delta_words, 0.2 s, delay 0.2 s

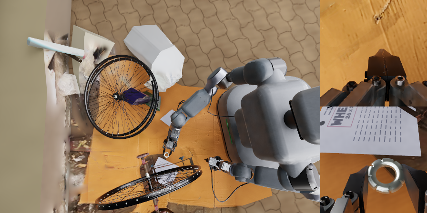R 43 1472 -79, -25 57 -78, -95 1 31, 36. L 303 1437 -106, -49 86 17, 33 0 94, 0. Camera 1532, 0 98 17, 100 0 0

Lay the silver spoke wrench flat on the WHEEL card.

R left 12 near 45 ccw 1 close 10 L right 0
